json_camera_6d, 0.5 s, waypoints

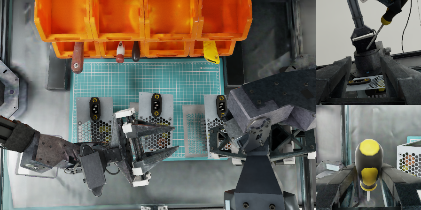R 190 91 499, 40 43 81, -91 8 41, 25. L 26 66 549, 97 -22 -14, 23 97 9, 33. Camera 806, 2 -16 -99
{"right": {"position": [0.190, 0.091, 0.499], "rotation": [-0.109, 0.898, -0.426, -0.908, 0.084, 0.410], "gripper": 0.025}, "left": {"position": [0.026, 0.066, 0.549], "rotation": [-0.110, 0.123, -0.986, 0.230, 0.969, 0.095], "gripper": 0.033}}

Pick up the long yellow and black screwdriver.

{"right": {"position": [0.150, 0.067, 0.457], "rotation": [0.096, 0.688, -0.719, -0.959, 0.257, 0.119], "gripper": 0.000}, "left": {"position": [0.027, 0.061, 0.541], "rotation": [-0.133, 0.109, -0.985, 0.250, 0.966, 0.073], "gripper": 0.034}}
